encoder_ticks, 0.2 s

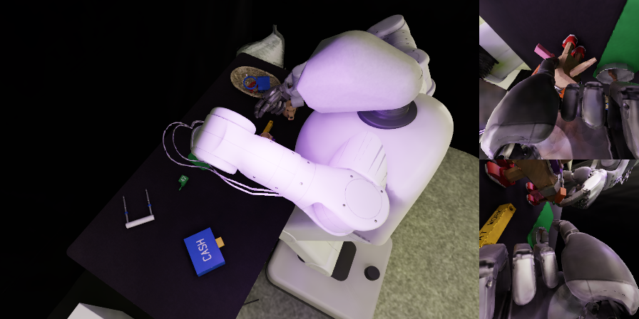R joints 62 -67 2 105 -19 -9 -18, 399 -146 110, 3 95 -32, -48 30 82, 20, tips -45 -80 198, -43 -106 197, -25 -77 96, -5 -81 91, 14 -87 80. L joints 118 -11 -68 87 -68 -28 25, 397 18 100, -21 -15 -97, 57 -82 0, 55, tips -48 64 200, -48 131 199, -22 72 103, -2 75 100, 16 82 87. Camera 62 534 1045, 27 -43 -86, -85 -53 0
2751,1284,2069,3241,1828,1945,1848,20,-45,-80,198,-43,-106,197,-25,-77,96,-5,-81,91,14,-87,80,3386,1925,1278,3039,1276,1732,2332,55,-48,64,200,-48,131,199,-22,72,103,-2,75,100,16,82,87

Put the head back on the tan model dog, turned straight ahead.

2751,1284,2069,3241,1828,1945,1848,23,-45,-80,198,-43,-105,197,-26,-77,96,-5,-81,91,14,-87,80,3373,1926,1277,3029,1272,1722,2336,39,-49,63,200,-48,130,199,-22,72,103,-2,75,100,16,82,87
